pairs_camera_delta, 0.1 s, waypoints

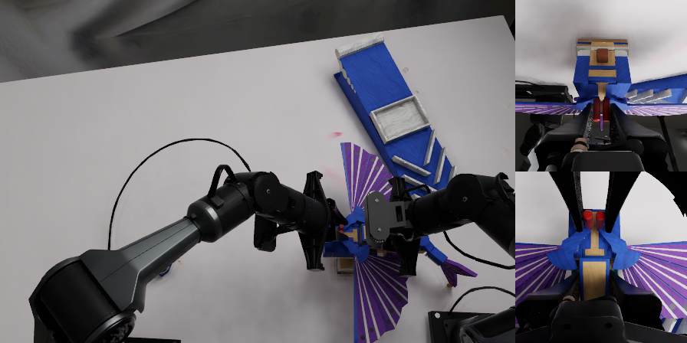R 209 113 724, -34 37 86, 4 -91 41, 31. L 141 101 705, 70 34 63, 5 -90 42, 21. Camera 843, -10 -41 -91

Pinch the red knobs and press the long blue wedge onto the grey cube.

R: position x=+2 y=+6 z=+6 rotation rx=-0.7 ry=+0.6 rz=-0.3 grip=-31 | L: position x=+0 y=+0 z=+0 rotation rx=-0.1 ry=+0.0 rz=-0.3 grip=-1
